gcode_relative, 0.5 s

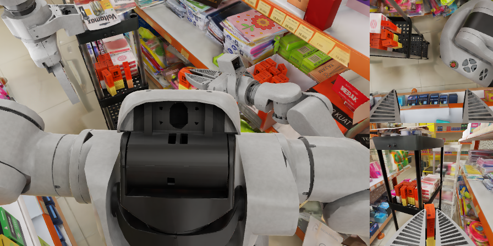R 503 -4 204, 65 69 -32, 73 -69 -1, 15. L 357 317 307, 16 1 -99, -86 -50 -14, 119. Camera -203 -15 840, 63 3 -78, 3 -100 -2

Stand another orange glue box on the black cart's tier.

T1 G91 G1 X-0.2 Y53.5 Z-3.3 A-1.5 B1.2 C1.9 S11.4
